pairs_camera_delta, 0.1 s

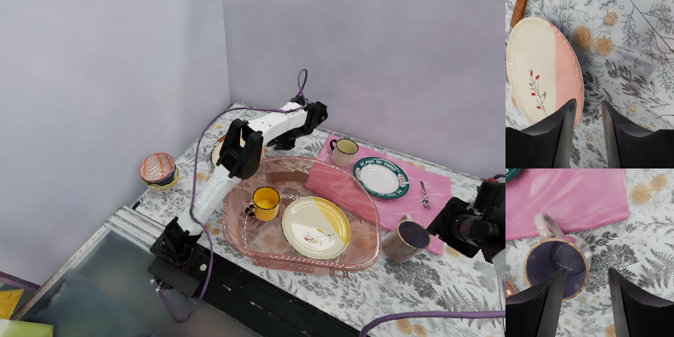R 485 169 599, 41 11 91, 74 54 -40, 44. L 78 -92 897, -40 3 91, 86 34 37, 27. Camera 726, 1 -64 -77

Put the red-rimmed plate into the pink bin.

R: position x=+0 y=+0 z=+0 grip=+1 | L: position x=-16 y=+5 z=+6 rotation rx=-1.6 ry=-3.9 rz=+1.9 grip=+1
